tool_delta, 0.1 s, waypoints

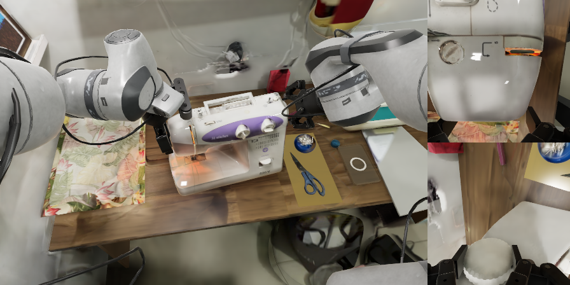R 214 639 579, -47 77 43, 20 57 -80, 60. L -142 652 474, 10 99 1, 25 -2 -97, 88. Camera 867, -1 81 58, 100 1 0

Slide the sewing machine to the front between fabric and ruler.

R503495502500501500463 L489490502503501499501
